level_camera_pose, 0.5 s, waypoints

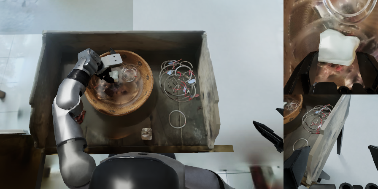R 350 436 79, -38 56 74, 91 6 42, 81. L -135 643 300, 30 95 3, 28 -6 -96, 52. Camera 665, 0 95 32, 100 0 0
R587609270462556574591506542081 L466661325530595503528494404052

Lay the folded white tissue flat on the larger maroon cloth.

L465647323524597504533496406045
